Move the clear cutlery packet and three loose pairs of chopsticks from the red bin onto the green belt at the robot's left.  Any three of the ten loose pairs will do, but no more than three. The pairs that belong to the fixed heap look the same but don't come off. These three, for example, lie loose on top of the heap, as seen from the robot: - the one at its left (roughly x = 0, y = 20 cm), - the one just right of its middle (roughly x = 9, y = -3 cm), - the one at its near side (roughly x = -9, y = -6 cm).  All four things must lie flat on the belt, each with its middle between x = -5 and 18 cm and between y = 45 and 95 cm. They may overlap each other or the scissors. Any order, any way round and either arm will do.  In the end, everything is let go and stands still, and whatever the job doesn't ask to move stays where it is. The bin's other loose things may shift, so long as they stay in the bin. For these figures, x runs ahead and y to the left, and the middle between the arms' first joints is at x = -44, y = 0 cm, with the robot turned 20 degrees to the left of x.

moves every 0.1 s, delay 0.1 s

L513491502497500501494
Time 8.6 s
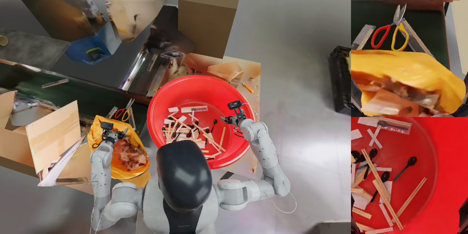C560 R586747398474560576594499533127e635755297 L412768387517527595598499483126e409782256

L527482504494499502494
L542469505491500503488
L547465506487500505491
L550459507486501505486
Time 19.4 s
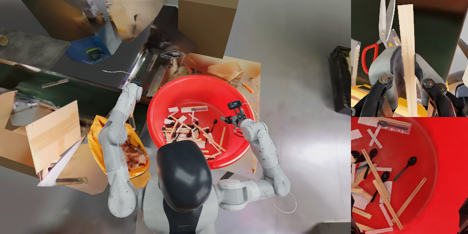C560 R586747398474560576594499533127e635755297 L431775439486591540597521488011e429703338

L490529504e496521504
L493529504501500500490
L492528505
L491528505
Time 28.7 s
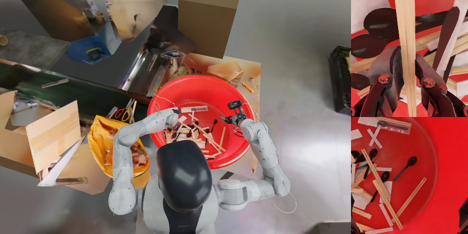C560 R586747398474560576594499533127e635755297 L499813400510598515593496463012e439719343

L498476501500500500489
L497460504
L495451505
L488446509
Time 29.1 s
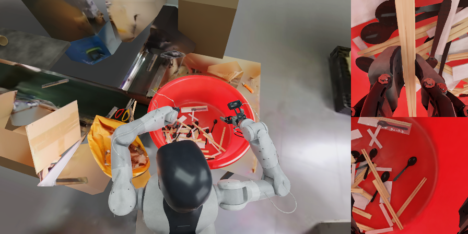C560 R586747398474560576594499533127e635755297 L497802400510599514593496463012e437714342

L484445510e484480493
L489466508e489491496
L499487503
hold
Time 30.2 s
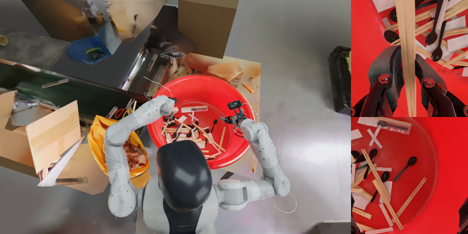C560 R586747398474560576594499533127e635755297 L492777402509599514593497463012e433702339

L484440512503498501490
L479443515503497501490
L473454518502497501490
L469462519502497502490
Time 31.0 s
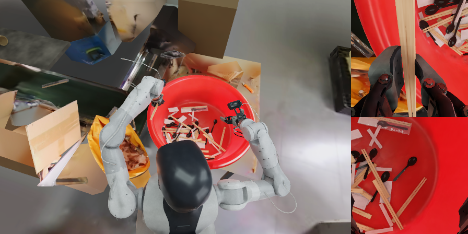C560 R586747398474560576594499533127e635755297 L474746412504598520595503468012e432691334

L471499516502497504490
L473502515502497503490
L473505515502497502490
L472507515502497502490
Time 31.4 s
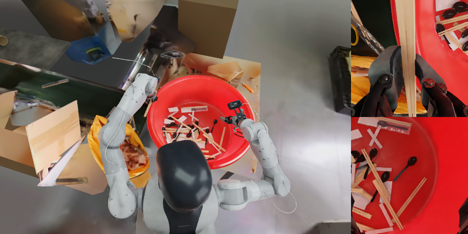C560 R586747398474560576594499533127e635755297 L463746418500598522596507472012e432690333

L472508515502497502490
L473509514502497502490
L473510514502497502490e502504503
L473510514501497502490e504505503
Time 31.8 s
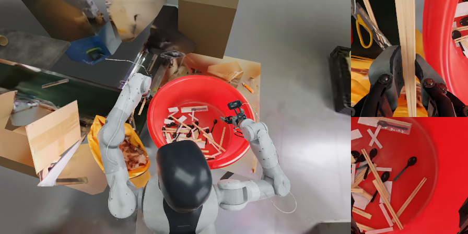C560 R586747398474560576594499533127e635755297 L453749423497597524596509475012e431693335

L472511514501497504490
L475513514502497503490
L477517512502498502490
L479519511502498502490
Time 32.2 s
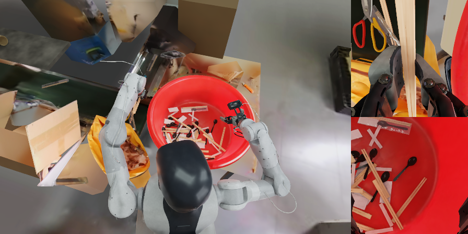C560 R586747398474560576594499533127e635755297 L443754428493596526597513479012e432696336

L479522510501497502490
L481524509501497502490
L484526508502497503490
L486527507502498503490
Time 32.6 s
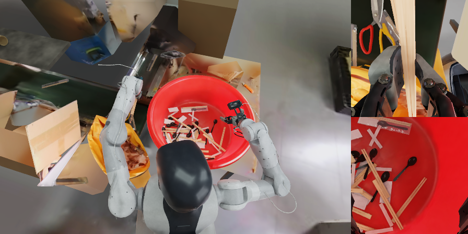C560 R586747398474560576594499533127e635755297 L436762432489595528597516482012e431701338

L487528505501498502490
L488529505501498502490
L489529505501498502490
L490529504501497502490
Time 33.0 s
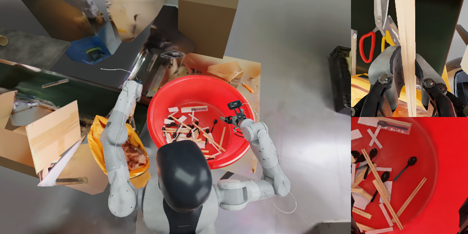C560 R586747398474560576594499533127e635755297 L431773435486594530597519485012e430706339

L491529503501498502490
L493530503
L494530502
L495530502
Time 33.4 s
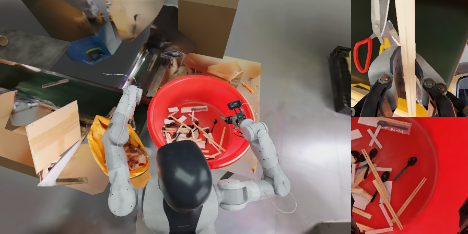C560 R586747398474560576594499533127e635755297 L428785436484594531597521488012e430712340

L496527502
L497525502
L498520501
L498516501
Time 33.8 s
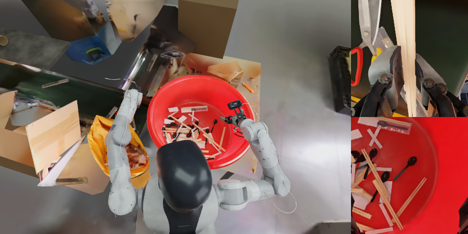C560 R586747398474560576594499533127e635755297 L427795436484594531597521488012e431718342

L499508501500500501514
L499503501500500501513
L500486501501500501510
L500473500
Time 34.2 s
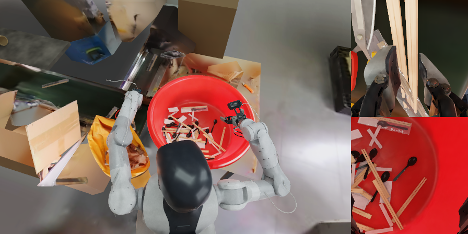C560 R586747398474560576594499533127e635755297 L427798436483594530597521488023e432719342

L501456498
L502448496
L504445495e488473492
L506447493e489476491
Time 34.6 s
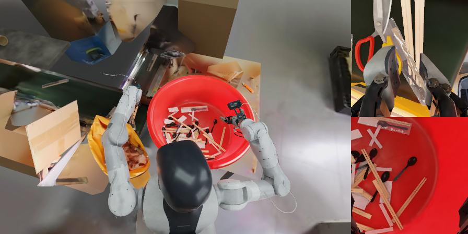C560 R586747398474560576594499533127e635755297 L427781435482594530597523488023e429710340

L507469496
L504488500
hold
hold
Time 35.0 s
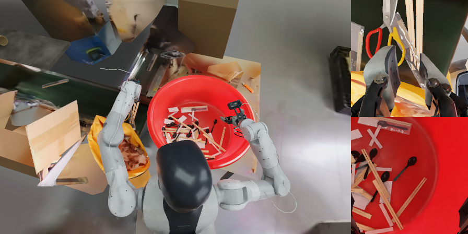C560 R586747398474560576594499533127e635755297 L429771433483593531597522488023e426704337

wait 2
R496502503498500500500 L507488495
R493504506496499499500 L516477490
R496502506497499499500e507474499 L515478493
R496501506496499499500e503481506 L516478492500502499505
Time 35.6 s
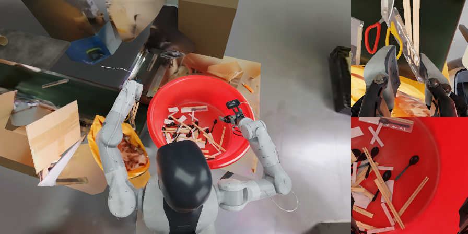C560 R584748399473562573594500535127e635752299 L432766431482593531597522488023e425701336

R496504507493500498500 L518476489500502499505
R491503508492499499500 L523469489501503498500
R492500506496498500500e495497517 L515480492
R493500507495498499500e495492518 L516482492501504499500
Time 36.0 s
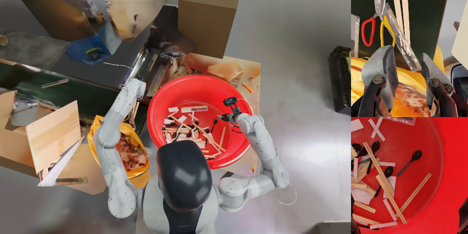C560 R581750401474569567593501536127e633750306 L439757427485594531597521485028e425695333

R494504508490499497500 L521481487501506498500
R490503509491498499500 L522480488501506497500
R490503510491498499500 L520485489501507497500
R490506511488498497500 L522488488501509497500e495486490
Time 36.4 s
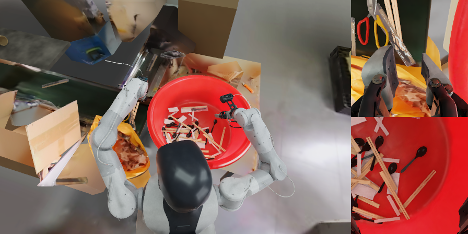C560 R578751404474577557592504538127e630745314 L446750423489594533596519479028e423690330

R490507513487497496500 L526490486502510496500e494486489
R491506513487498496500 L523493486502509497500
R491506513486498497500 L523498485501509497500
R492506514486498496500 L526499485501510496500
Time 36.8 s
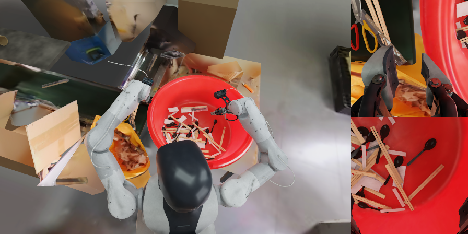C560 R573755408474588540591508541127e626731323 L455748417498593536593515467028e420686327

R493507514487498496500 L526501485501510496505
R494508514487498496500 L526503485501510496505
R494508514486499496495 L526505485501510496505
R494508514486499496495 L525506485502510496500
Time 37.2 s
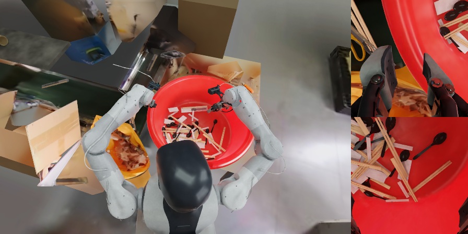C560 R567758412476595520589513544126e615716332 L465749412508593536588511454032e417686325

R496508514487499495500 L525507485502510496500
R498509515487499494500 L525508485501510497500
R500509516493499495500 L524509485501510497500
R504508519498499494500e447492515 L524510485501509496500e493510502
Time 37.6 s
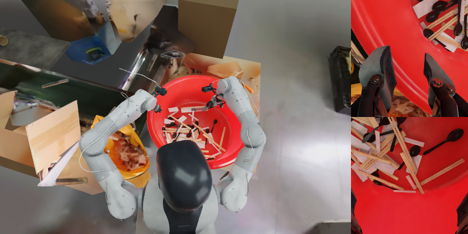C560 R561762416477597500587520545122e595703340 L475752406517591537582508443034e415687324

R500509517505497498500 L523510485501509496500e493512503
R501512516510495499500 L525511485501510496500
R495510512511493503500 L524511485501510496505
R491510511512493504500 L524511486501510496505
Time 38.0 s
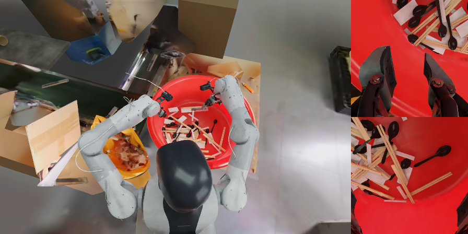C560 R560766424478597508584515552122e585700342 L485756401527589536574505433035e412690324

R491510510512494504500 L523512486501510496500
R491510510511494503500 L523512486501509497500
R491511511511493503500 L523512485500509497500
R491511511511493504500 L524512485501510496500e499513507
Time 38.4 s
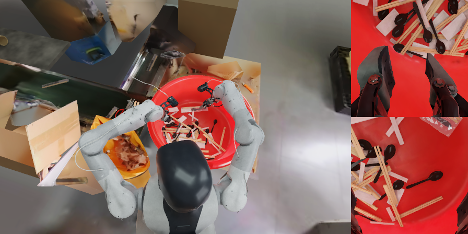C560 R556770429471593523578509562122e589697339 L494760395536587533564502423038e412693326

R493511511511493504500 L524513485501510496500e499515507
R492511511511493504500 L524513484500510496500
R492512511511494504500 L524512485501510496500
R492514511511494504500 L524513485501510496500
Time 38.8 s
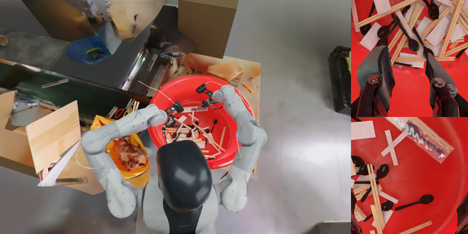C560 R552773435463586535571502570122e592698339 L503765390545585529553501415038e412697328

R492514510510494504500 L524513485501510497500
R492514510510494503500 L523513485501510497500
R493515511507496502500 L524513484500510496500e505515509
R493515510503498501500e499517509 L523514485500509496500e505517509
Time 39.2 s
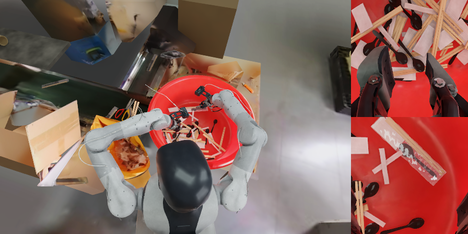C560 R548778440455577545565494576122e593701340 L512770385552582524541501409038e414700331

R493514512e495518511 L524514485500509496500
R491512513 L523514485501509497500
R495508508 L514509491501505498500
R495507506 L512509491500503499500
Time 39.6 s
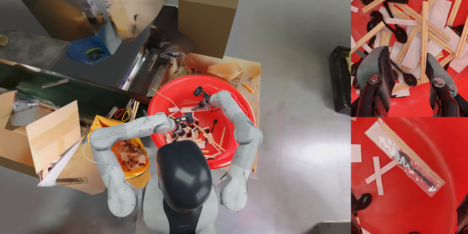C560 R546783445454576546564493577122e591707343 L521775380558579519530500405038e417705334

R495507508 L513510492
R494509507 L514511490499502500500
R496506504 L508507494
R497504504 L506505496e502507503
